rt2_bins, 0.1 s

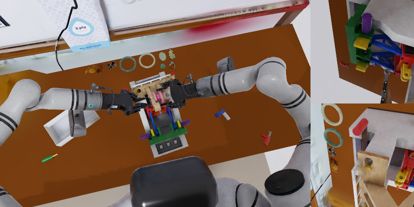R 322 -68 240, 19 73 -65, -92 -10 -38, 44. L 317 6 237, -11 -87 -49, 92 10 -38, 17. Camera 118 7 975, 25 -6 -97, -22 -97 0

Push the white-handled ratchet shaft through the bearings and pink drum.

0 128 128 128 128 128 128 255 128 127 128 128 128 128 255
